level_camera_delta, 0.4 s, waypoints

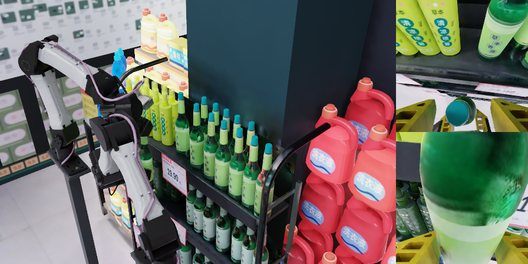R -205 826 1097, 61 32 72, 77 -6 -63, 46. L -194 657 1108, 47 71 53, 75 0 -66, 49. Camera 796, -1 52 85, 100 1 0

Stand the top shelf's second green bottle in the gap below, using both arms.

R509547509503505482455 L504432487504535496501
